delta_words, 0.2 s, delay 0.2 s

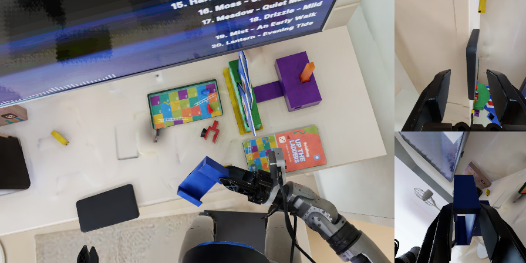R -28 721 44, -91 -28 29, -1 74 67, 25. L -354 838 -123, -6 19 98, -1 -98 19, 41. Camera 850, -11 98 18, 99 12 0

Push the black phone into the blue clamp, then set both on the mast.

R right 0 tipaway 0 close 25 L left 4 down 2 away 21 tipaway 9 cw 2 open 1
